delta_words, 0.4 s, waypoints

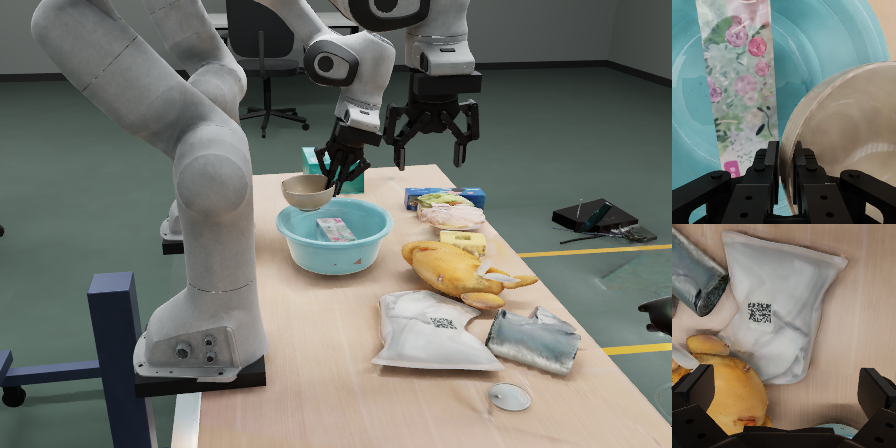R 150 322 954, 2 100 2, -99 2 -14, 85. L -3 493 1300, -28 96 -4, -94 -29 -17, 7. Camera 658, 0 41 91, 100 -1 0

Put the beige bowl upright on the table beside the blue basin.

L right 19 up 24 away 163 tipaway 0 close 7
